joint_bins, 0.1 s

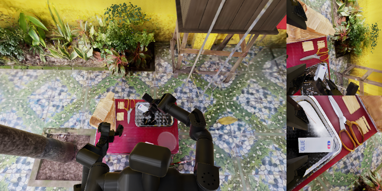R joints -74 -14 93 -61 -65 46 11, 557 4 52, 23 36 -90, 84 -54 0, 63. L joints 20 16 19 -162 47 80 18, 376 233 245, 81 -11 -57, -14 -99 -2, 82. Camera -11 40 1398, 46 0 -89, 2 -100 1

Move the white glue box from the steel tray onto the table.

129 128 128 130 128 126 128 196 128 128 128 128 128 128 128 255
